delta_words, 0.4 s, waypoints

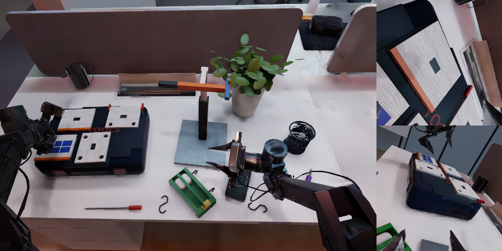R 48 650 384, -98 1 20, 18 -42 89, 35. L -465 637 512, -2 63 77, 36 -72 60, 84. Camera 815, -3 79 61, 100 3 0

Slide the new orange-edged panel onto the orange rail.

R right 0 tipaway 0 open 1 L left 15 down 3 near 25 tipnear 9 cw 17 tipleft 19 open 1
